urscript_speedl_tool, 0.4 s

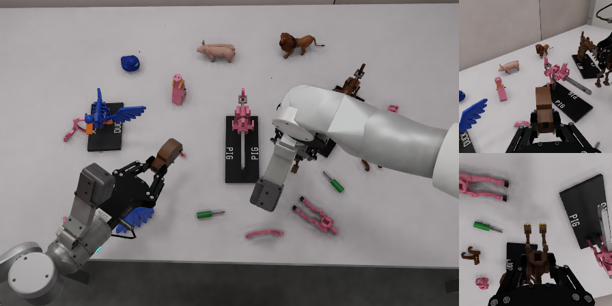R 118 730 329, 9 98 18, -90 0 43, 28. L -138 687 281, 56 26 79, 82 0 -58, 21. Camera 848, -1 91 41, 100 1 0

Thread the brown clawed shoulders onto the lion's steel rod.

speedl(in_tool([-0.082, -0.048, 0.079, 0.07, 0.00, 0.35]), a=5) # right
rq_move(255) # right
speedl(in_tool([0.000, 0.000, 0.000, 0.00, 0.00, 0.00]), a=5) # left
rq_move(255) # left
